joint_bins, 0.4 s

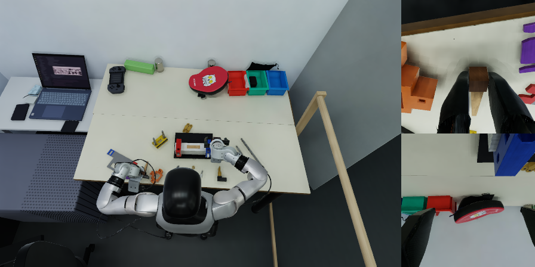R joints -59 -60 54 -21 -58 -25 70, 350 -121 143, 71 -1 -71, 0 100 -1, 81. L joints -3 68 -5 -20 76 -77 -40, 199 239 13, 23 -3 -97, 17 99 1, 16. Camera -155 -40 1126, 48 0 -88, 3 -100 2

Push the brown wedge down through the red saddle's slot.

123 133 122 134 160 135 140 255 125 141 132 130 94 130 114 0
